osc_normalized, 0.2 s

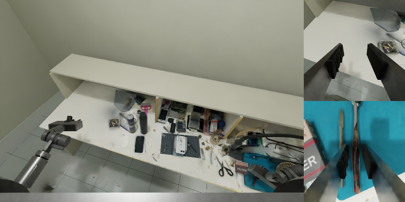R 324 -713 41, 24 -23 -94, -69 -72 0, 21. L 635 537 248, 74 2 -67, 1 -100 -1, 38. Base. Camera 62 -1 1114, 66 0 -75, 0 -100 0

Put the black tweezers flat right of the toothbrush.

[-0.007, 0.008, 0.049, 0.000, 0.000, 0.000, 0.59, 0.000, 0.000, 0.000, 0.000, 0.000, 0.000, 0.24, 0.000, 0.000, 0.000]
